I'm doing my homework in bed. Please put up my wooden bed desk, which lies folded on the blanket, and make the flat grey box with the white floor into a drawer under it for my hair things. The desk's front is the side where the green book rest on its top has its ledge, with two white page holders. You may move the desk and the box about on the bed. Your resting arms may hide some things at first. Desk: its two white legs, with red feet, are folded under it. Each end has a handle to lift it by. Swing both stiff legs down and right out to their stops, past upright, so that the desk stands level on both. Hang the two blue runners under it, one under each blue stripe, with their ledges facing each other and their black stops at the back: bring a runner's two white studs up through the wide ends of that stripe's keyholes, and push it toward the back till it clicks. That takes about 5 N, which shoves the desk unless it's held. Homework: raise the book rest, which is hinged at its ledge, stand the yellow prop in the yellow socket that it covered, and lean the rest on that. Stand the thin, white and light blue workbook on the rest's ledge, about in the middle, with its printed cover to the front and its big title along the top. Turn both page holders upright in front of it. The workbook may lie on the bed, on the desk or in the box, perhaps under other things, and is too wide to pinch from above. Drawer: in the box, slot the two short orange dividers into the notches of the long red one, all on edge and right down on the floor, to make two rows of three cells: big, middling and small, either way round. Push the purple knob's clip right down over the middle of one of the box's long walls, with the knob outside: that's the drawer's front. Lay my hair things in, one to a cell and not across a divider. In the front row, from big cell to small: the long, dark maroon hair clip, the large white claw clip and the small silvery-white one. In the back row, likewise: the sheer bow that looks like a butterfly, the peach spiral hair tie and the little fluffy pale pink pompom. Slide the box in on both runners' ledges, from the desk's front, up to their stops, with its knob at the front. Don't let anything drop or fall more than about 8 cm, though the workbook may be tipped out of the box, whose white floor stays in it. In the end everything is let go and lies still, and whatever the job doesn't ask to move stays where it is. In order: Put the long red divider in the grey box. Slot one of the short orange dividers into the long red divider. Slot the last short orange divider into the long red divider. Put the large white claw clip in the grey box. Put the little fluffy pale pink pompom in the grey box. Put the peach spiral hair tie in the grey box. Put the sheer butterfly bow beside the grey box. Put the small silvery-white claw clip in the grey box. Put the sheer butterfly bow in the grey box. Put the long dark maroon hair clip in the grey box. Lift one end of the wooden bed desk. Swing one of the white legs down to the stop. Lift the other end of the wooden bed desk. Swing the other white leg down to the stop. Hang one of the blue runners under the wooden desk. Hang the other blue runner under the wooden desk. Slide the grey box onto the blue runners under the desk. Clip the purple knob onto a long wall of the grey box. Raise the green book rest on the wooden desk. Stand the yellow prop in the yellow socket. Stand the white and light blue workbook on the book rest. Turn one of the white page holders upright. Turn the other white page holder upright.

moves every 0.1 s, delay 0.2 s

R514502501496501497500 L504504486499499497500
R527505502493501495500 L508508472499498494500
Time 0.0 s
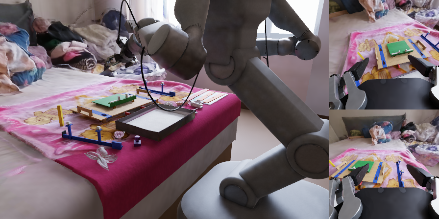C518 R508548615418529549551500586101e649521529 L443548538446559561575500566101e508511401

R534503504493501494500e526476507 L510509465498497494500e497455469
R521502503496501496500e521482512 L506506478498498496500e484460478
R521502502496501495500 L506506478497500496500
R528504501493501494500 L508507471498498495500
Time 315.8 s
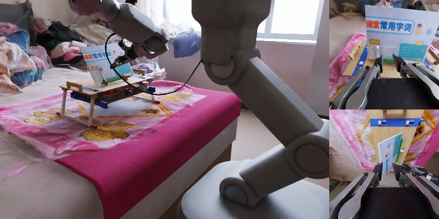C518 R441515606467591476579512440030e554426621 L438550565431549554552481584027e442480456

L512508504512490488500
L512507506512491489500
L512506506512491490500e517535495
L512507506512490490500e522541492
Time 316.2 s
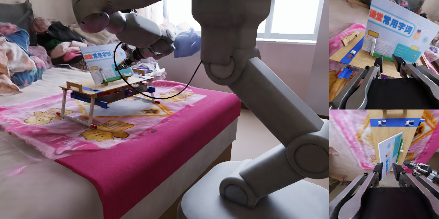C518 R441515606467591476579512440030e554426621 L443551568431549554536459584027e446493456

L512510504512490488500
L512508505513491488500
L512507505513490489500e543552484
L513509504512489489500e552555485
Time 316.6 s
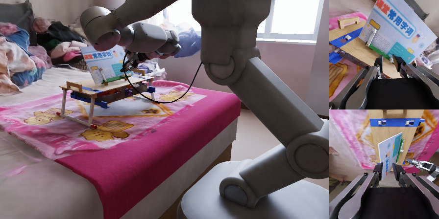C518 R441515606467591476579512440030e554426621 L448553571432549554518439577027e455507454

L507508501507494493500
L505508500506495493500
L505505502507494493500e534526494
L508505504507494493500e540529495
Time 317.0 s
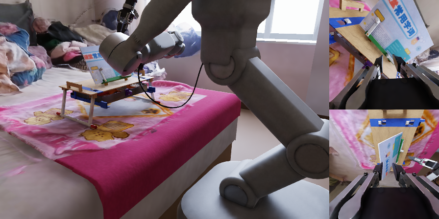C518 R441515606467591476579512440030e554426621 L451554572431549554503428569027e470523450

L505506500504496496500
L504505500504496496500
L505504502506495495500e529516498
L507504503506495495500e537520498
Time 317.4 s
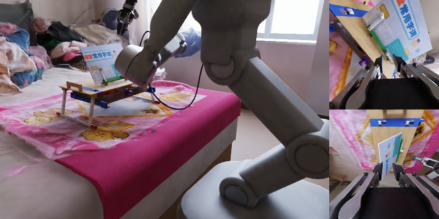C518 R441515606467591476579512440030e554426621 L454555574431550553493423563027e481531449

L506507501505495494500
L503505500503497496500
L501503500e511504498
L501502500e509503497
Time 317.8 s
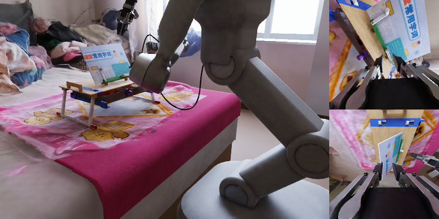C518 R441515606467591476579512440030e554426621 L456556575431550553484419556027e490535449

L500502499
hold
hold
hold
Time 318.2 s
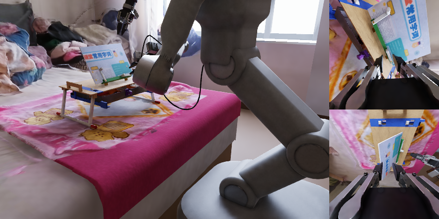C518 R441515606467591476579512440030e554426621 L456556575432550553484419556027e492536449

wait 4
L489507508499501501500
L479514517499503502500
L479510514499502503500e515507506
L481509511e526512507
L485514512
L488510506500498499485
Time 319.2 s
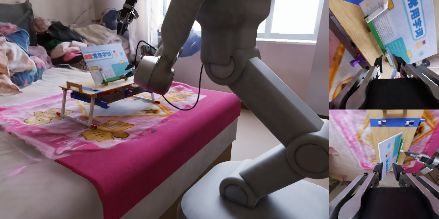C518 R441515606467591476579512440030e554426621 L449561581432549555489419557027e493537451

L495502502500499500485e507503504
L500498502500500500490e507503502
hold
hold
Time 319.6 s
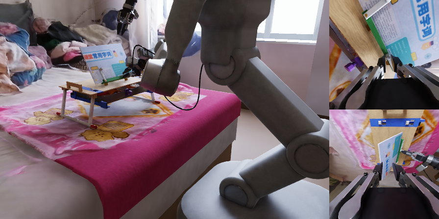C518 R441515606467591476579512440030e554426621 L446563582432549554488419558013e497539453

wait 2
L499494504496503504500
L497488507491507508500
L497485509489509509500e492499509
L496484509489509510500e492498509
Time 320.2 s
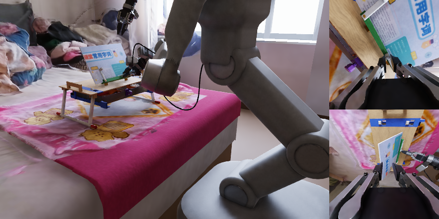C518 R441515606467591476579512440030e554426621 L446562584432550554494423564013e496539454

L499486510490508509500
L500486512490508509500
L501487512489508509500
L501488513489508510500
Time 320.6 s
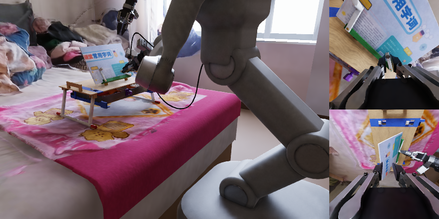C518 R441515606467591476579512440030e554426621 L446557587432550554512435575013e491538459

L503490514490509510500
L505492514489509509500
L506494513489508509500
L507494515489508510500e497499516
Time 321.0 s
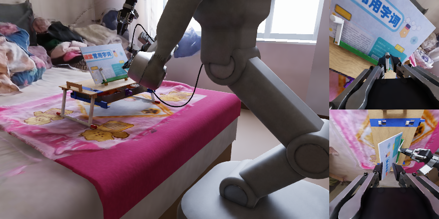C518 R441515606467591476579512440030e554426621 L447554592432550554530452582013e486536464

L509496514489509509500e499500515
L509498513489508508500
L504498508494504505515
L502498504499502502515
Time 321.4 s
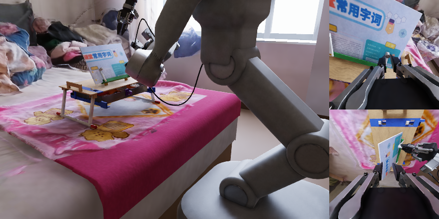C518 R441515606467591476579512440030e554426621 L450552597432550554545470584013e483535469

L500500501500501501510
hold
hold
hold
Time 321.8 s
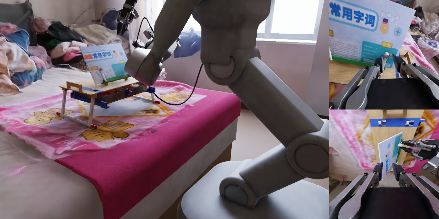C518 R441515606467591476579512440030e554426621 L451552598432549554547472584027e483534470

hold
L509492491
L519485482
L519487485e516508491
L511489481e517508484
L506491476
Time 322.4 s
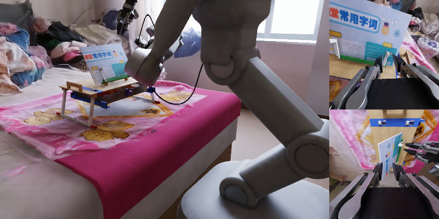C518 R441515606467591476579512440030e554426621 L455548594431549554547473584027e484535467

L503490475
L502494486
L502495488e518507490
L501495486e522509488
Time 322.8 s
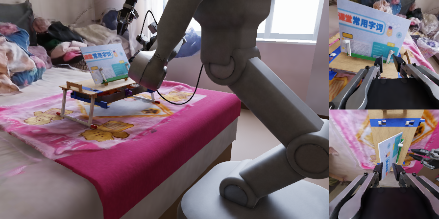C518 R441515606467591476579512440030e554426621 L456544586432549555547472584027e488537460

L503497487
L502496491
L501497492e514504493
L500497492e518506493
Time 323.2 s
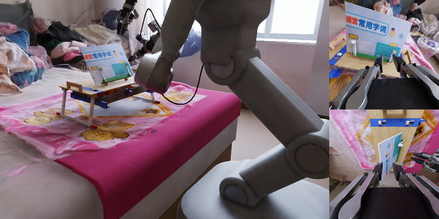C518 R441515606467591476579512440030e554426621 L457543581432549554547472584027e493538456

L502498492
L502496493
L501497493
L500499495e513504497
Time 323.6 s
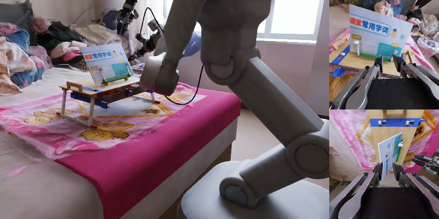C518 R441515606467591476579512440030e554426621 L457542578432549555547472584027e497539453

L500500497e513504499
L502501500
hold
hold
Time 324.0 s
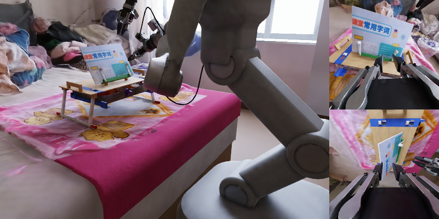C518 R441515606467591476579512440030e554426621 L457542577432549554547473584027e499540452

hold
hold
hold
hold
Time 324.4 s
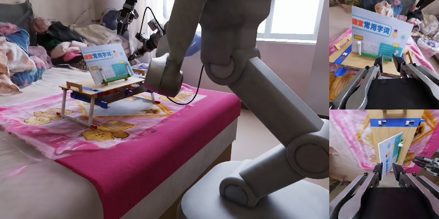C518 R441515606467591476579512440030e554426621 L457541577432549554547472584027e499540452

hold
hold
hold
hold
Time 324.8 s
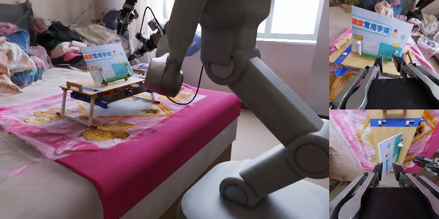C518 R441515606467591476579512440030e554426621 L457541577432549554547472584027e499540452

hold
hold
hold
hold
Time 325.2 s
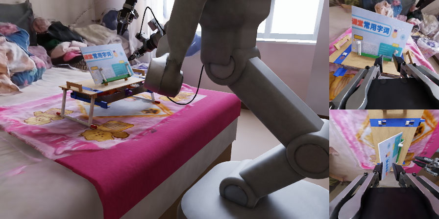C518 R441515606467591476579512440030e554426621 L457541577432549554547472584027e499540452

done
